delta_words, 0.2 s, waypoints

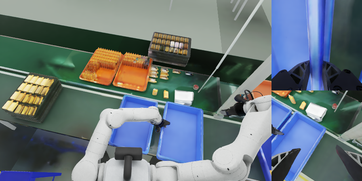R 570 829 439, -13 90 41, 95 0 31, 82. L 260 1183 466, 48 88 2, -86 46 22, 18. Camera 1285, 2 82 57, 100 -3 0

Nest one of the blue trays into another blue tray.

R tipaway 0 open 1 L down 1 tipaway 0 open 13
